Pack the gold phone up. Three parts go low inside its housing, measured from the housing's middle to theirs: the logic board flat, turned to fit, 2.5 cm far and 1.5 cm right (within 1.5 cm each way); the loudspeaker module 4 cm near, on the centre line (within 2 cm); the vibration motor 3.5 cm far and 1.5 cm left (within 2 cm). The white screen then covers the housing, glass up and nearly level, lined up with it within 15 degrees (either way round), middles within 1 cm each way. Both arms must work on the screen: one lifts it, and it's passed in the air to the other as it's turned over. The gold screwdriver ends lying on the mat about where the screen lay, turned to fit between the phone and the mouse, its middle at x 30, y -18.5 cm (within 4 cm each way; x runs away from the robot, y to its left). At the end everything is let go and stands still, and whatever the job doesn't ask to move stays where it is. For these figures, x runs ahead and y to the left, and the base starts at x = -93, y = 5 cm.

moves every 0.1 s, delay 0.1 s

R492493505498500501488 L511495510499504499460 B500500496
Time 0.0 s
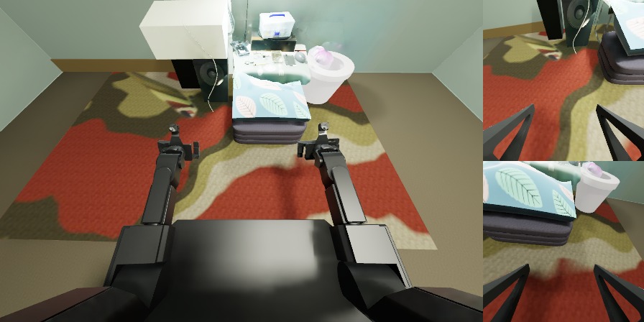C560 R576632349508555583599487500099e583608232 L441632348489554583599512505099e437608231

R484486509497500502488 L524490519497508499460
R479479514499500503494 L525484525499508499460
R473475517500499503500 L527479530500509498466
R473476515499499503500 L528485527498509498482
R476478514499500503500 L524488525498508499500
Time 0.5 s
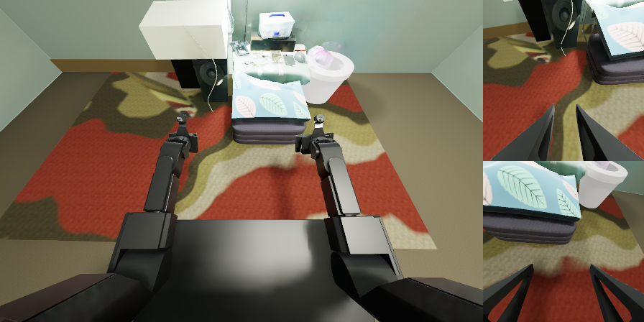C560 R568626350508562578599489498087e575605236 L447625356502558582599509491031e432604240

R475477514500500503500 L526487525498509499500
R473477514499499503500 L528486526497510499500
R475478513499499503500 L526486525498508499500
R476476515500499503500 L526484526499508499500
R475477514499500503500 L530488524497510498500
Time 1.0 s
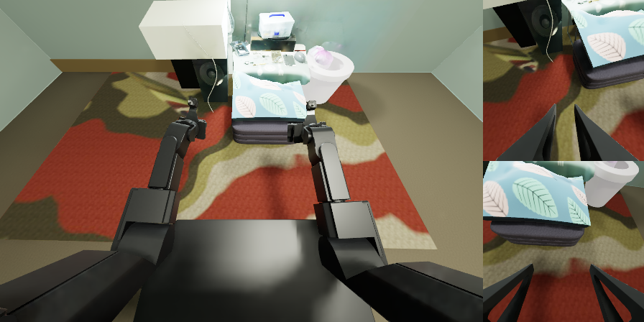C560 R559619355506568573600493498087e569604245 L458620367515561578597507476029e432600254

R475479513499500503500 L526488523497509499500
R473480513498499503500 L527486525497508499500
R476483512497499502500e493492523 L530487524497509498500
R477482513499499503500e496492522 L532488523498509498500
R484490509 L522491514499505499500
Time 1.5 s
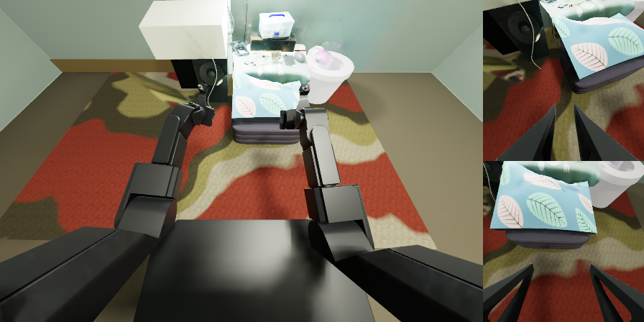C560 R550609361504571570600496498087e564602255 L468615377527565571592504461029e433594268

R489495505498500501500 L519494510498504499500
R487497504497500502500 L520496509498505499500
R483492507 L521491513499505499500
R485492506499499502500e500494513 L519489512499504499500
R487496504e504494511 L517492510499504499500
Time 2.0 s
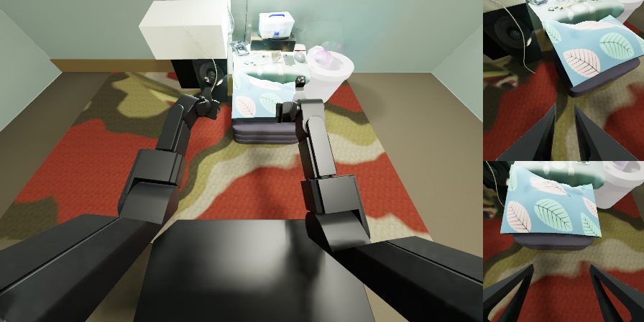C560 R545605364502573569600499498087e563600260 L473613382532566568590502456029e435590275

R492496505 L516495507499504499500
R498498504499500500500 L515495507500503499500
R497498503 L515493507500503499500
R495497504 L516492507500503500500
R494497503e505495508 L515492506
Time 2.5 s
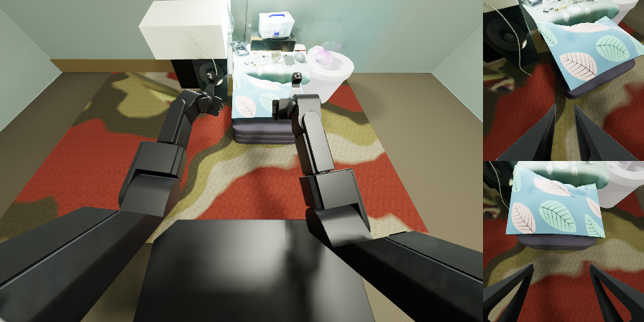C560 R543604365502574567600499498087e564598263 L476612384535567565588500452029e436587279

R495498502e505496507 L513493504
R499499502 L510495503
R502500502 L509495503
R502500502 L509495503
R502500502 L509494503
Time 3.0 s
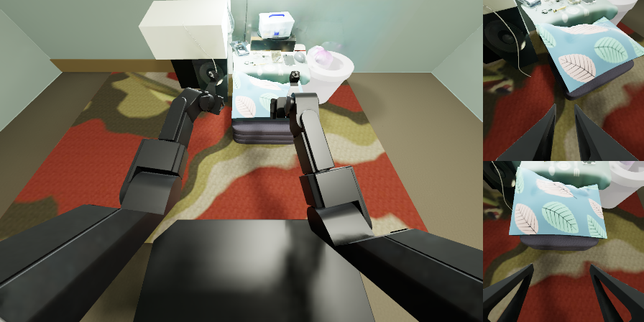C560 R541603365501574567600500499087e565597264 L477611385536567565588500452029e437587280

R502500501 L509494502
L509494502
L509494503
L509494503
L509494502
L509494502
L509494503
L509494503
L509494503
L509494503
L509494502
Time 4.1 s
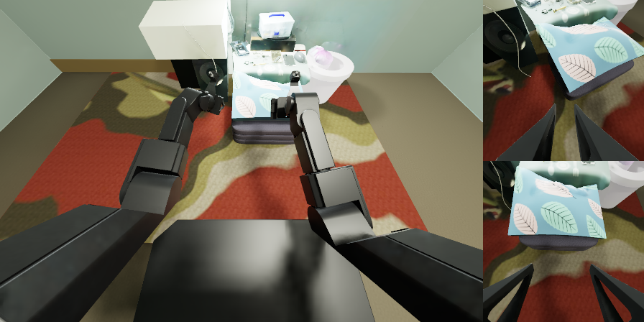C560 R541603366501574567600500499087e565597265 L477611385536567565588500452029e437587280

L508495502
L504497501
L503498500
L503498501
L503498501
L503498501
L503498500
L503498501
L502498500
L502498501
L502499500 B504498500
L502499500 B509495500
L502499500 B513493500
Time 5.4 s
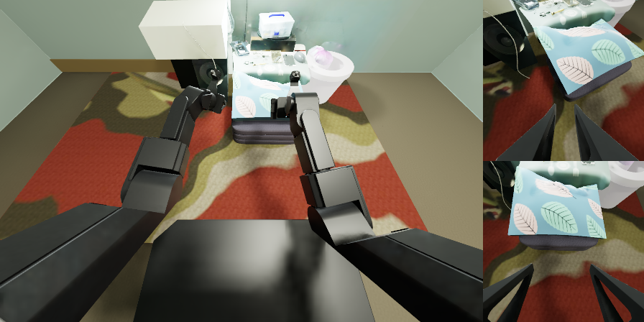C560 R541603366501574567600500499087e565597265 L479610386536567565587500451029e438586281

L502499500 B516490500
L502499500 B517489500
L502499500 B517489500
L502499500 B518489500
L501499500 B518490499
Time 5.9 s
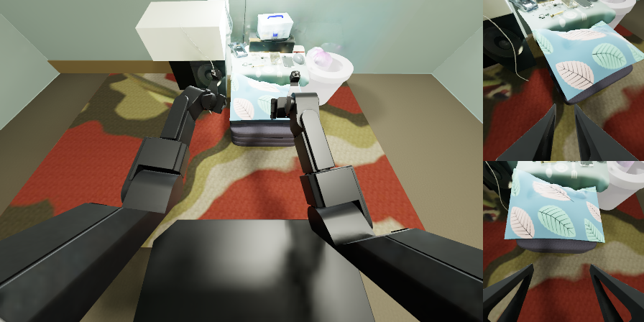C560 R542606367501574567600499500087e567600266 L480613386536567565588500452029e439588281

B518490499
B518489499
B518489500
B517489500
B517489499
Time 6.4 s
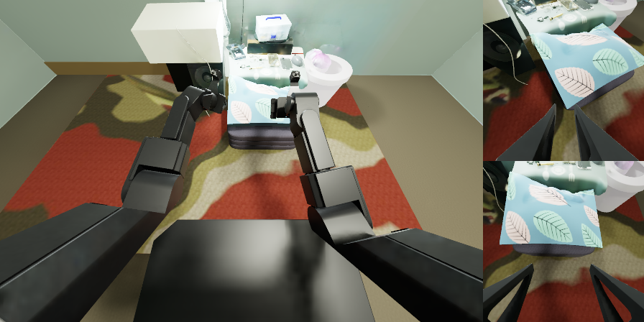C560 R540602367501574567600499499087e564596267 L478609387536567565587500451029e437585282

B517489499
B518490499
B518490499
B518490500
B518489500
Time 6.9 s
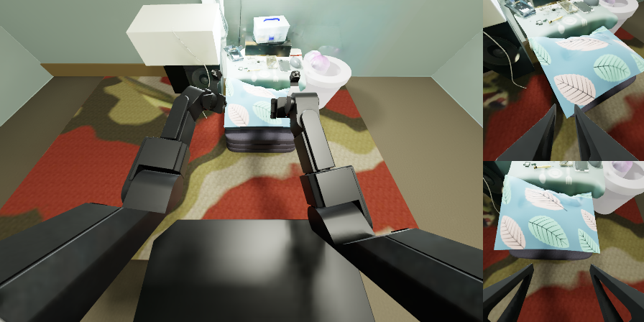C560 R541602368501574567600499499087e565596267 L480609388537567565587500450029e437585283

B518489499
B518489499
B518489500
B517489500
B517489499
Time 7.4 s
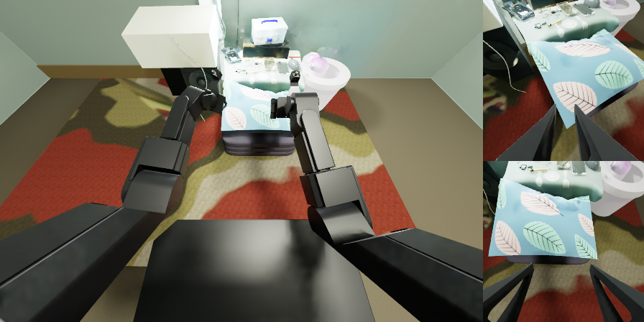C560 R543606365500574567600499501087e568600265 L481613384536567565588500452029e441589279

B517489499
B518490500
B518490500
B518490499
B518489499
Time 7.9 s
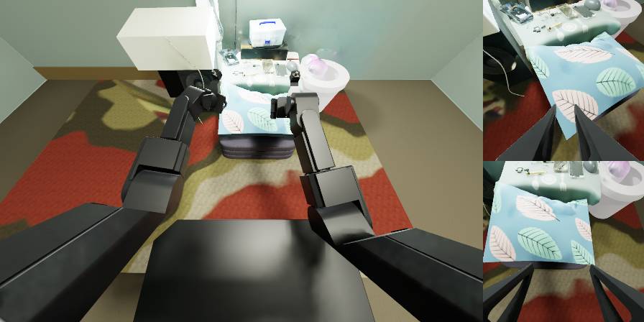C561 R544607366501574567600499500087e569601266 L483614386536567565587500451029e442590280

B518489499
B517489500
B517489500
B517489499
B518490499
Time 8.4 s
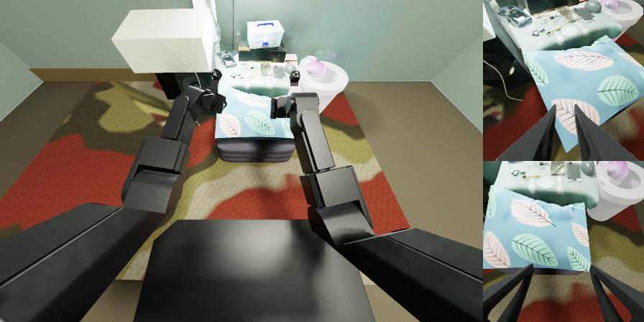C560 R537607364500574567600499500087e563601264 L476614383536567565588500452029e435590278

B518490499
B518490500
B518489500
B518489499
B518489499
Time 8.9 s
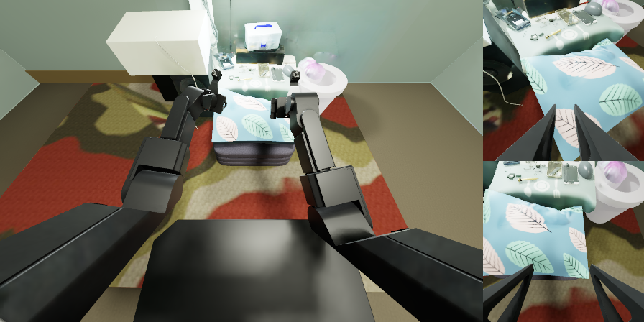C561 R543609362501574567600499500087e568603262 L482616382536567565587500451029e441591276

B518489500
B517489500
B517489499
B517489499
B518490500
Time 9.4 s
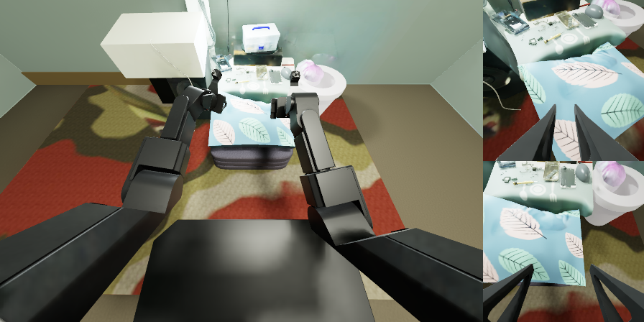C560 R542602365501574567600499499087e566596264 L480609385537567565587500451029e438585280

B518490500
B518490499
B518489499
B518489499
B518489500
